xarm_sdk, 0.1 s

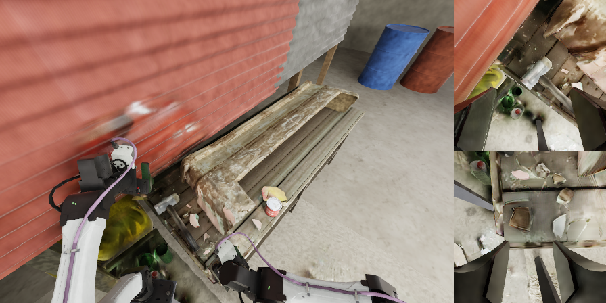R 90 -41 78, 51 54 -67, 75 -67 2, 52. L 278 291 323, 85 -1 -53, -2 -100 0, 87. Camera -86 -47 869, 70 5 -71, 8 -100 1
right.set_servo_cartesian([89.6, -41.1, 78.2, 178.0, -48.0, 49.7])
right.set_gripper_position(512)
left.set_servo_cartesian([277.7, 290.6, 323.4, 179.9, -57.9, -0.9])
left.set_gripper_position(850)

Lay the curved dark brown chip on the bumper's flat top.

right.set_servo_cartesian([88.2, -24.4, 78.5, 180.3, -51.9, 47.5])
right.set_gripper_position(511)
